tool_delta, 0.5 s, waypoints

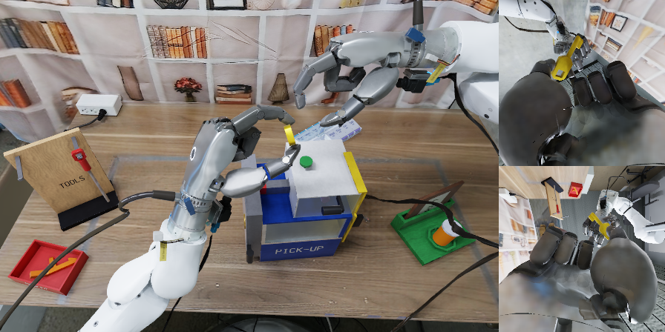R 94 311 351, -59 66 -46, 78 33 -53, 31, tips -56 -136 238, -53 -176 237, -21 -135 138, -1 -137 134, 13 -143 127. L 59 320 312, 95 -3 30, -25 -63 73, 25, tips -63 148 217, -63 184 218, -33 154 123, -15 157 118, 1 164 112. Camera 789, 0 78 63, 100 0 0

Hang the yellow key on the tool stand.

R500500500500500500502t500500500i500500500 L554528482490499473475t500500500i500500500
